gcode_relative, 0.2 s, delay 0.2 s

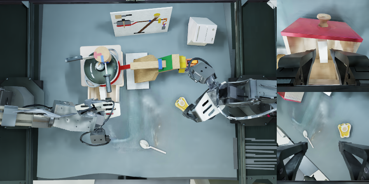R -24 -177 189, -17 42 -89, 50 -74 -45, 60. L 2 128 74, 23 1 -97, -6 100 0, 29. Camera 0 2 848, 5 -1 -100, -1 -100 1

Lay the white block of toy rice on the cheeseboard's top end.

T1 G91 G1 X0.0 Y0.0 Z0.0 A0.0 B0.0 C0.0 S61.3
T2 G91 G1 X0.2 Y0.1 Z-1.2 A0.0 B0.0 C0.0 S28.3
